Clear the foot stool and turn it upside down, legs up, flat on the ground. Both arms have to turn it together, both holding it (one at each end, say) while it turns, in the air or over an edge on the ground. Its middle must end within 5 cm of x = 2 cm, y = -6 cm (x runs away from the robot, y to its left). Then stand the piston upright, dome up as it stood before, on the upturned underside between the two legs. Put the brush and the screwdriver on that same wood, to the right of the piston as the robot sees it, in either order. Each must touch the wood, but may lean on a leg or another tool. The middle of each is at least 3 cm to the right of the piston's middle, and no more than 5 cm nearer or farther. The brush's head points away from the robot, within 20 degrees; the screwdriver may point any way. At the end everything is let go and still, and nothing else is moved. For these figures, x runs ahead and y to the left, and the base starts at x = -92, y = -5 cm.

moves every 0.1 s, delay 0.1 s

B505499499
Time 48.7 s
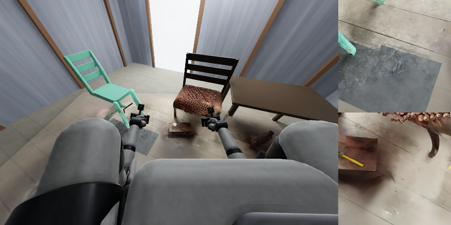C546 R578661381509567573598483503089e571607264 L440657383485565574598521501089e454605266

R498501499 L503501500 B510498499
R498501499 L503500501 B515497500
L502500501 B518496500
L502500501 B519495499
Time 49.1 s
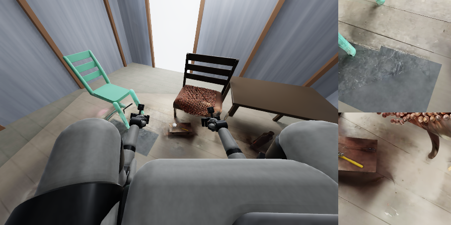C546 R579657386510567573599483503089e573602270 L442652390486565575598521500089e455601272

L502501500 B519495499
B519495499
B519495499
B519495500
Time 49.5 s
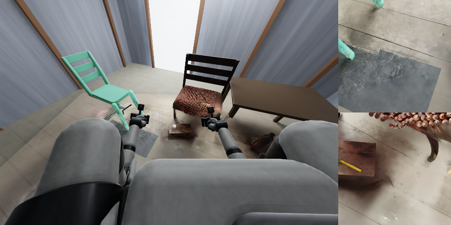C546 R580661382509567573598483503089e574606265 L443657384485565574598521501089e456605267

B519495500
B519495499
B518495499
B518495499
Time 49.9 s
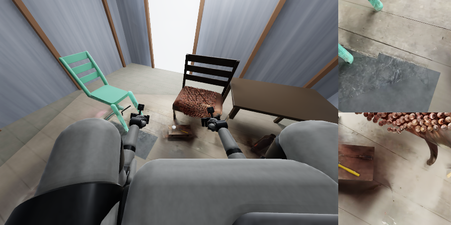C546 R581659385510567573599483502089e573604269 L443654389486565575598521499089e455603272

B518495499
B519496500
B519496500
B519496499
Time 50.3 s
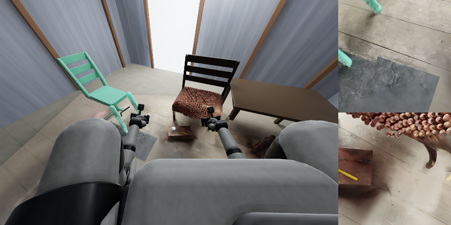C545 R581657384510567573599483503089e574603267 L443653387486565575598521500089e456601269

B519495499
B519495499
B519495500
B519495500
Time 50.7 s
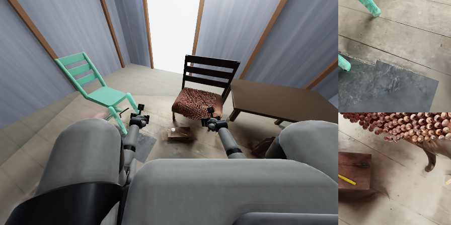C546 R585659384509567573598483504089e579605267 L448655386485565574598521501089e462603268

B519495499
B519495499
B519495499
B519495499
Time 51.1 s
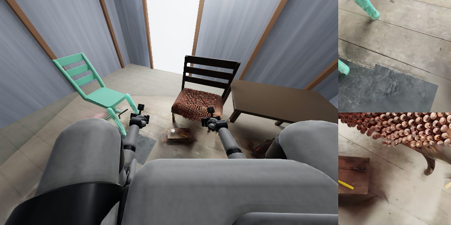C546 R581661383509567573598483503089e575606266 L444656385485565574598521501089e457605268

B519495499
B518495500
B518495500
B518495499
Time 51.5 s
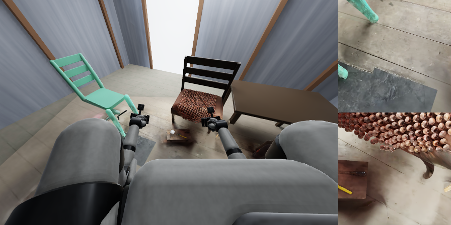C546 R580660381510567573599483503089e573606264 L443656385486565575598521500089e455604267

B519495499
B519495499
B519495500
B519495500
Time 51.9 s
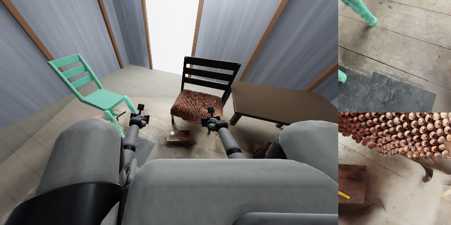C546 R581660383510567573599483502089e574605267 L444656387486565575598521500089e456604269

B519495499
B519496499
B519496499
B519496499
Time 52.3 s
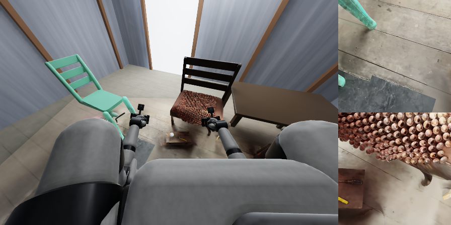C545 R580658384509567573599483503089e573604267 L443654387486565575598521500089e456602269

B519495500
B519495500
B519495499
B519495499
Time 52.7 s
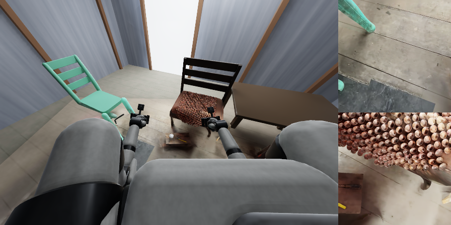C546 R578664383510567573599483502089e570609267 L440660388486565575598521499089e452608270

B519495499
B519495499
B519495499
B518495500
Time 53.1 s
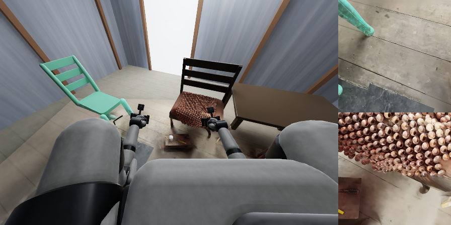C546 R580658383509567573599483503089e574604266 L443654386486565575598521500089e456603268

B518495499
B518495499
B519495499
B519495499
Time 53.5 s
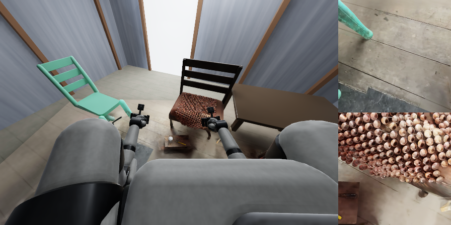C546 R580659382511567573599483501089e571604266 L443655387487565575598521499089e454603270

B519495500
B519495500
B519495499
B519495499
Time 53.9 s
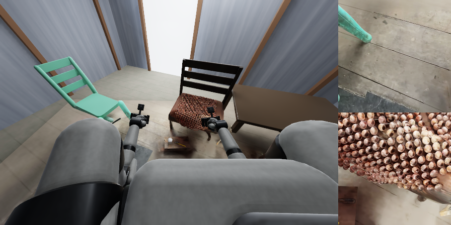C546 R583658385509567573599483503089e576603269 L445653388486565575598521500089e458602271

B519495499
B519495499
B519496499
B519496500
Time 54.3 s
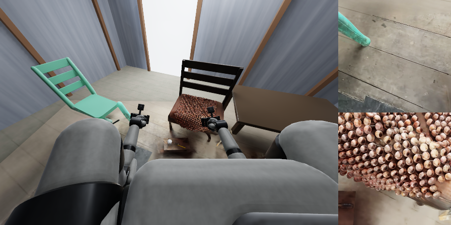C545 R581656381510567573599483503089e574601265 L443652385486565575598521500089e456600267

B519496500
B519495499
B519495499
B519495499
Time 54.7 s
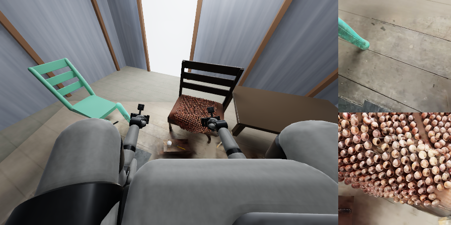C545 R581659386510567573599483502089e573604269 L443655390486565575598521499089e455603272

B519495499
B518495500
B518495500
B518495499
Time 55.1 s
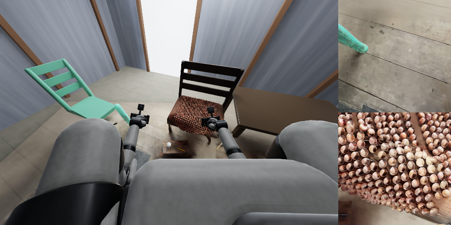C546 R580659382510567573599483503089e573604266 L443654386486565575598521500089e455603268

B519495499
B519495499
B519495499
B519495500
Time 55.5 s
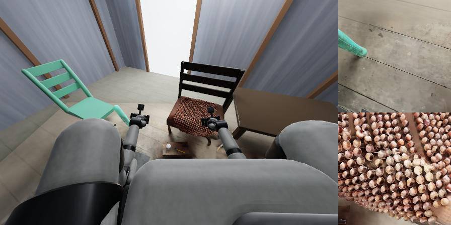C546 R582659382510567573599483503089e575605265 L445655385486565575598521500089e457604268

B519495500
B519495499
B519495499
B519495499
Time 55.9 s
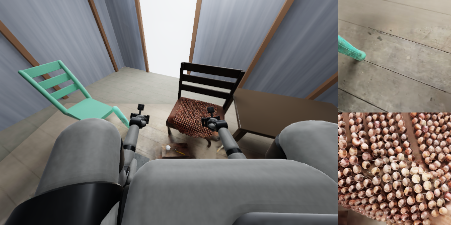C546 R581659383510567573599483503089e574604266 L443655386486565575598521500089e456603269

B519495499
B519496499
B519496500
B519496500
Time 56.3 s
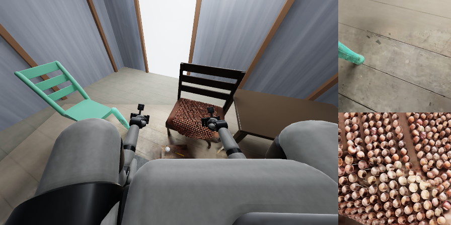C546 R579656382511567573599483501089e570602265 L441652387487565575598521499089e453601269

B519495499
B519495499
B519495499
B519495499
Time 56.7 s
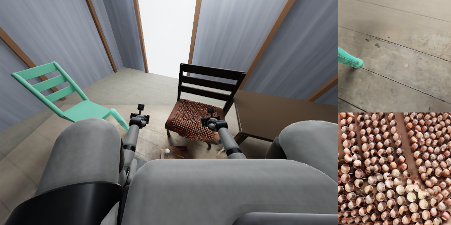C545 R585656387509567573598483503089e578601270 L447652390486565575598521500089e460600272

B514496500
B509497500
hold
hold
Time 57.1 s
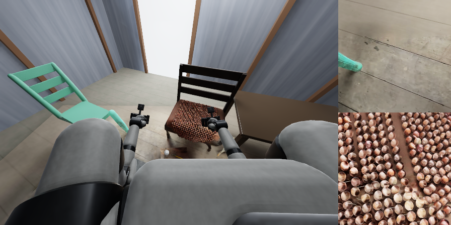C546 R585655383510567573599483503089e578601266 L447651386486565575598521500089e460600269

hold
hold
R494513494498496499460 L505511494499500499500
R488525488497492499460 L509522489497499498500
R485533484496489498469 L512528486497499498500
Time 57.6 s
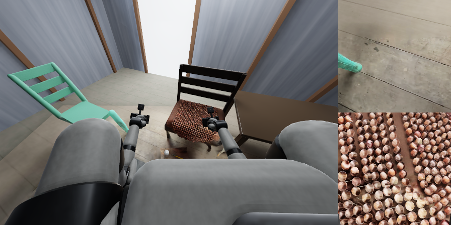C546 R584656383509567573598483504076e578601266 L447651386486565575598521500089e460600269

R487536481495490498490 L514534482496499498500
R486535481494490498500 L514533483496499498500
R485532483495490498500 L513530485496499498500
R485531484496489498500 L513529485497499498500e516506496
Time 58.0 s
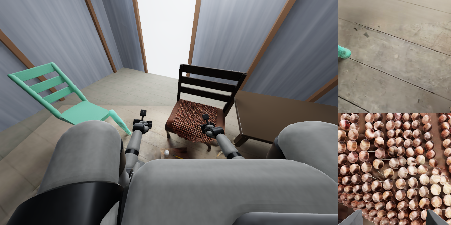C546 R578668377501572570596481519044e580601265 L452662381487569571598518501089e463601267

R486532484496489498500 L513530485497499498500e517506496
R487532483495490498500 L515532483496499497500
R486530484496490499500 L513531484496500497500
R485527488497489499500 L512529485497500497500
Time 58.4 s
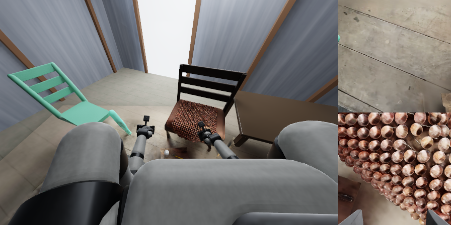C546 R572683369493577564592481533044e580601265 L457674375488572568599516501089e468603266

R484528488496489498500 L512529485497499498500
R482528488496489499500 L512529484497499498500
R479527489497489500500 L513529484496499498500
R481527489497490499500 L511528485496499498500
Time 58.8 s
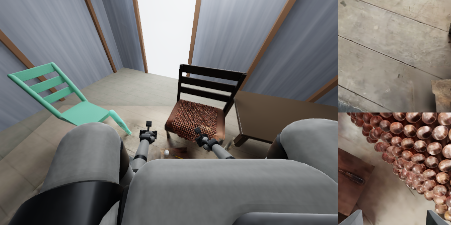C546 R567697362486581557585481549044e577599269 L462687369491576564599512501089e472603267

R481528490496490499500 L511528487497499498500
R484520498498492499500 L510527491498499498500e513494517
R484512500498494501500 L506513499e511495513
R473514498498492502500e477511505 L511512499499500498500
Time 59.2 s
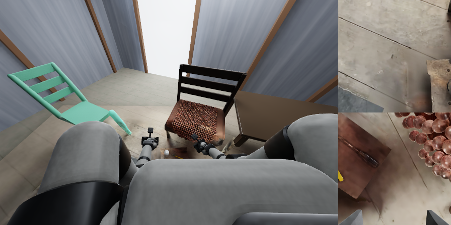C546 R565708356483585550578480560044e568597279 L464700361490580559599510503089e475603270

R467526495497490502500 L513520499
R474536487495490500500 L513532494498500498500
R484531491496495501500 L509527492497500499500
R487529497498494501500 L508527492497500499500
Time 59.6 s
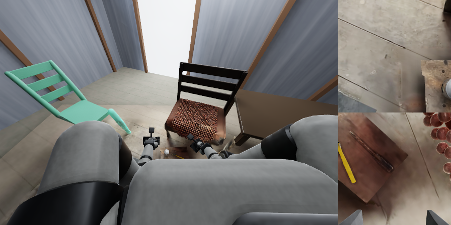C546 R552712357478587545571482568044e556600282 L462702365492580560600508503089e472604273

R487529495497493499500 L508530494498500498500
R487524501498495501500 L504524496
R486525501498495500500 L506525496
R491521501499496500500 L506518497
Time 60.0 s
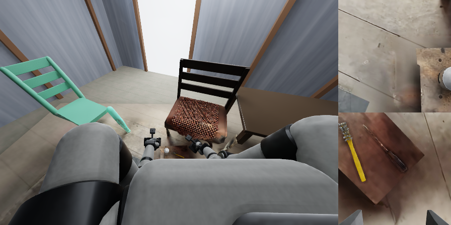C546 R549715353475588540566485574044e555601280 L466703360493582557600506502089e473607268

R487522502498494499500 L506524495498499499500
R491517502498495500500 L504518495e508523493
R488522501498494500500e491522502 L504524495498499499500e509525496
R492518503499496500500e491521500 L505517497
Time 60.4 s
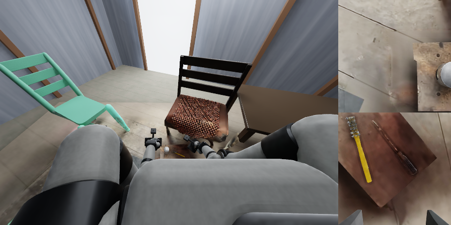C546 R546717352474590536560486578044e556602281 L468705357493583555600506503089e476610265

R490523501499495499500e490524501 L509525495498500498500
R487521499498496501500 L505519496
R483524497497494501500 L509524495
R488519500498495501500 L507518496
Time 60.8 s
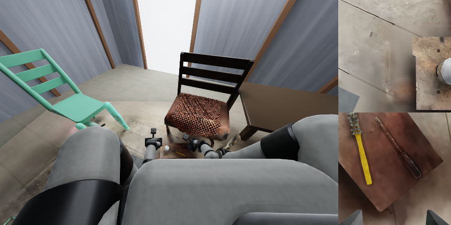C546 R545714354474591533556487582044e554600282 L470702357494584554600505504089e478609264

R486523498498494500500 L507525494498499499500
R491518503499495500500 L505518496
R488522501498494499500 L507524496498500498500
R492519502498496500500 L505517498
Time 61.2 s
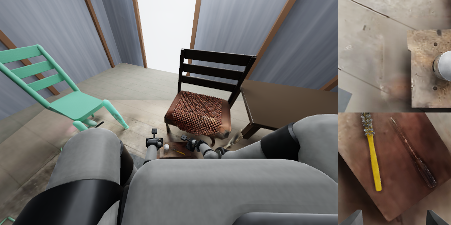C546 R539716351472591530552489585044e550602281 L469703355495585553600504503089e475611261

R488523501497495500500 L506522495498499499500
R491519501498496500500 L506518497e508523494
R489520502498496500500 L505522495498499499500
R490520501498495500500 L506521495
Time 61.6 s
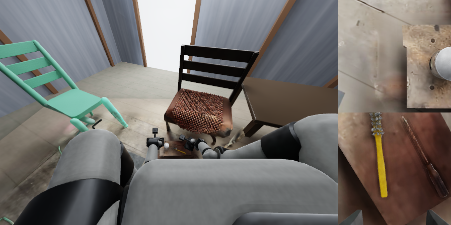C545 R537712359471592524545491589044e551598290 L472699361495586551600503505089e479609266

R491519502498495500500 L504519496499500498500
R491516501499496500500 L505518495
R492513500499497500500 L505515496
R492511500499497500500 L505512497
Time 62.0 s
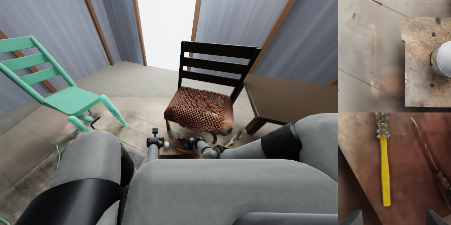C545 R537712355470593522542492591044e554598286 L475697356495586550600502505089e482610261

R495506501e497507501 L503507498e500508499
R495505501 L503507499499500500500
R496506501499498500500 L503508498
R496508500499498500500 L504508498
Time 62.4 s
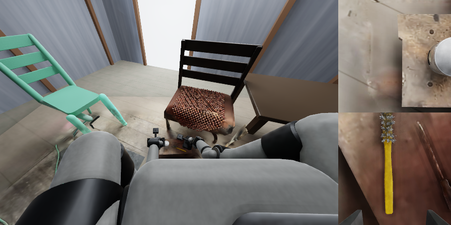C546 R534714354470593520537493592044e553600286 L475700353495587550600502506089e483613258

R495509500499497500500 L503509498499500499500
R496506499 L502506498
R497503500 L502504498
R499499503e495502498 L502502499
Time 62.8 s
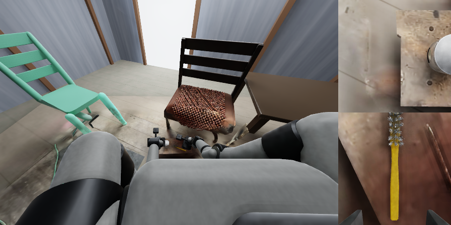C546 R532710352469593518537494593044e551596286 L475696353497587549600501504089e480609258

R502499503e495503497 L502502499
R502500501e494502498 L502501499
R503502499e493501498 L501501499
R501502498e492501498 L501501499
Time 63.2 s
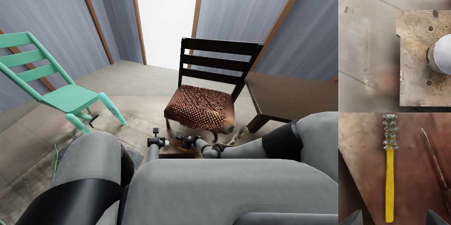C546 R531709354469593519536493593044e552596286 L475696353497587549600501504089e480609258

R497500500e491500499
Re491501499
Re491501499
R501501500e491501499
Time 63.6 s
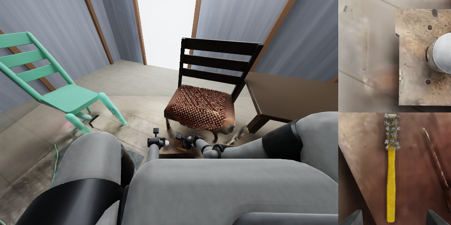C546 R531709353469593518536494593044e552596286 L475696353497587549600501504089e480609258

R501501500e490500499
Re490500500
Re490500500
Re490500499
Re490501499
Re490500499
R497513499499502499500
R497515501498501499500
R493525498498501500500e485524499 L500504500
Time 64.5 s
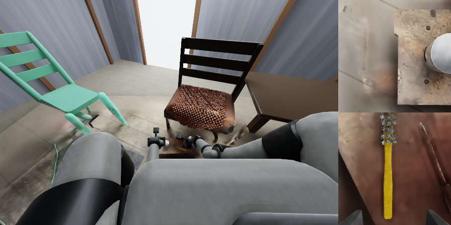C546 R536711356471594519538493592044e555598288 L479695356498587549600500504089e484611259

R495522501497500501500e488522502 L497507496
R496517501e490517503 L498504498
R493518502499500500500
R492513503499500500500 L501495501
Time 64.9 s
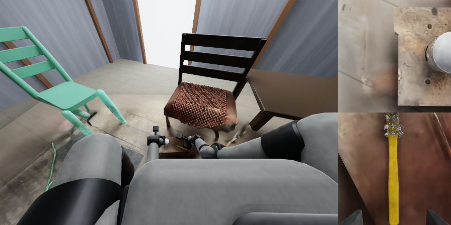C545 R532705359472595516539497592044e547591292 L475684360498587549600500504089e479606261

R492518503 L500496501
R495521503498501500500 L500499497
R496517503
R496514504
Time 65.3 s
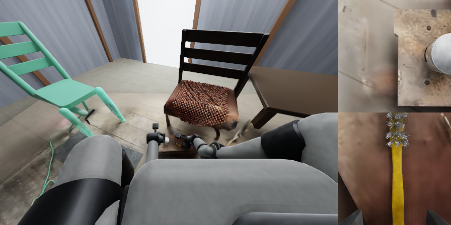C545 R533709354472595514540498591044e549595287 L478681355498587549600500504089e482610254

R496512504499500500500 L500497499
R497512504 L500494501
R496510504 L500496501
R497509503
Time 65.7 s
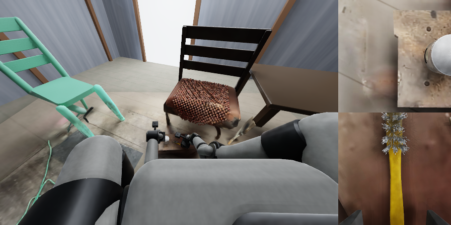C546 R530711353471595513541499591044e547598286 L476679352497587549600500505089e480614251

R497506502 L500498499
R498506502 L500497500
R498507502 L500497500
R498507501 L500498501
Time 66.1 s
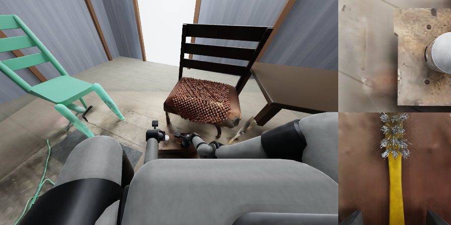C546 R532709353471595513541499591044e549595286 L479674352498587549600500504089e483612250

R499504501
hold
L500497500
L500498500
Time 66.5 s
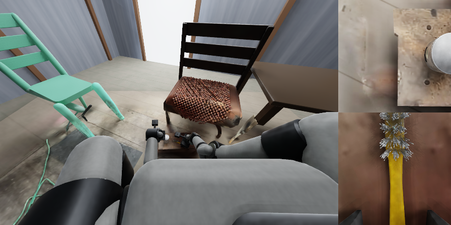C546 R532708353471595513541500591044e549595286 L479672352498587549600500504089e482611250

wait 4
R500501500
R500502500
R500503499
R500504499
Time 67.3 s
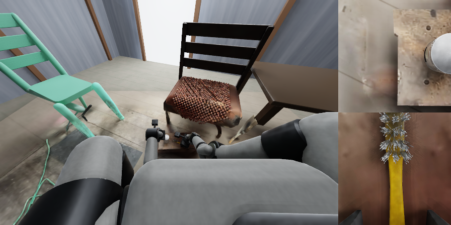C546 R532708353471595513540500591044e549595286 L479671352498587549600500504089e482611250

R500504500
R500500500
R500500500
hold
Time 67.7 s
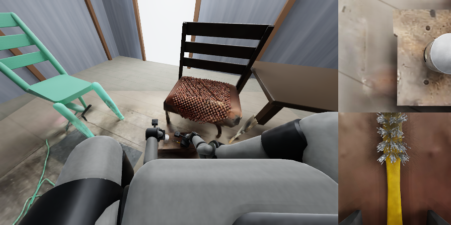C545 R529705356471595513540500592044e547592288 L476668354498587549600500504089e480609252

hold
R500500500500500500460
R500500500500500500460
R500500500500500500470
R501500501500500500490
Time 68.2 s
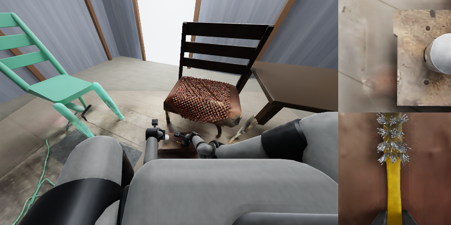C545 R529705356471595513540500592010e547592288 L476668354498587549600500504089e480609252

R501500501500500500492
R500500500500500500492
R500500499500500500492
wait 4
R500499500
R500497500
R501495500
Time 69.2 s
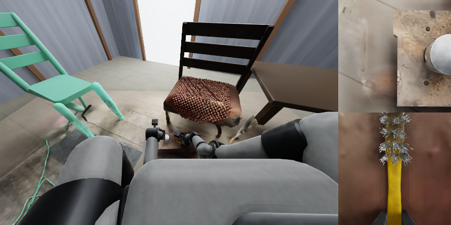C545 R529705356471595513540500592009e547591289 L476668355498587550600500504089e480609252

R501492500
R503489499500501500492 L501498501
R505483504500502500492e496493489 Le505484502
R518482512502507499492e476526448 Le505484502
